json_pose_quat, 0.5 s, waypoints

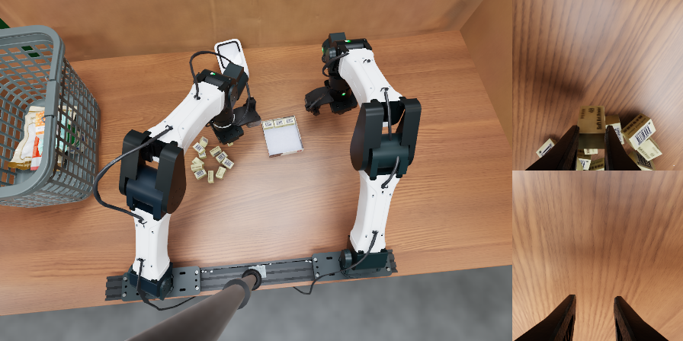R 446 -295 68, 2 -27 -96, 100 10 -1, 27. L 381 48 67, -2 -1 -100, -91 -40 2, 19. Camera 20 -10 824, 32 -2 -95, -9 -100 -1
{"right": {"position": [0.446, -0.295, 0.068], "rotation": [0.097, 0.665, 0.735, -0.094], "gripper": 0.027}, "left": {"position": [0.381, 0.048, 0.067], "rotation": [0.009, 0.838, -0.546, -0.006], "gripper": 0.019}}

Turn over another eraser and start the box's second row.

{"right": {"rotation": [0.096, 0.665, 0.735, -0.095]}, "left": {"position": [0.376, 0.051, 0.088], "rotation": [0.091, 0.928, -0.361, 0.007], "gripper": 0.013}}
